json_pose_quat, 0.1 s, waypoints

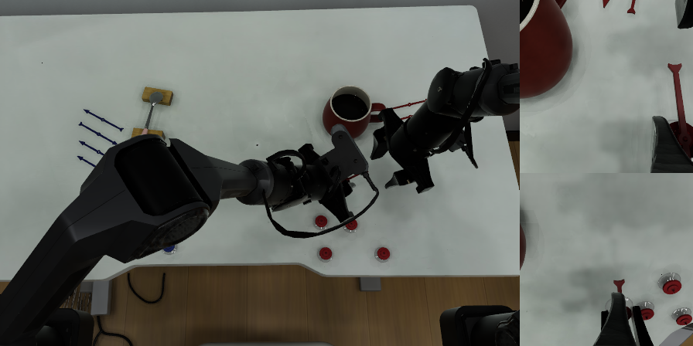R 284 -212 103, -9 20 -98, -94 -34 2, 51. L 279 -147 62, 29 -59 -76, -90 -44 0, 21. Camera -1 5 855, 35 0 -94, -2 -100 -1
{"right": {"position": [0.284, -0.212, 0.103], "rotation": [0.057, -0.812, 0.573, 0.095], "gripper": 0.051}, "left": {"position": [0.279, -0.147, 0.062], "rotation": [0.183, 0.794, -0.497, 0.297], "gripper": 0.021}}

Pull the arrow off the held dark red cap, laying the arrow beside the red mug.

{"right": {"position": [0.282, -0.214, 0.097], "rotation": [0.058, -0.811, 0.574, 0.091], "gripper": 0.052}, "left": {"position": [0.272, -0.163, 0.059], "rotation": [0.197, 0.780, -0.508, 0.307], "gripper": 0.012}}
